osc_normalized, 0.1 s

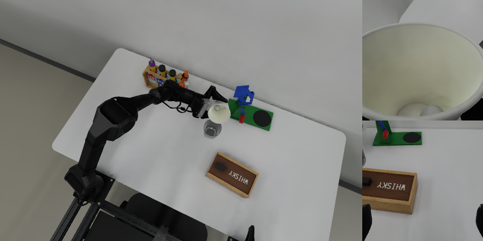R 104 -296 230, 84 4 -54, 5 -100 -1, 100. L 470 -25 118, 21 -91 -35, -64 14 -76, 73. Camera 109 -19 869, 31 14 -94, 42 -91 0

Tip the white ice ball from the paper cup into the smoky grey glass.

[0.000, 0.000, 0.000, 0.000, 0.000, 0.000, -1.00, 0.007, 0.008, -0.014, 0.011, 0.000, 0.002, -0.42]
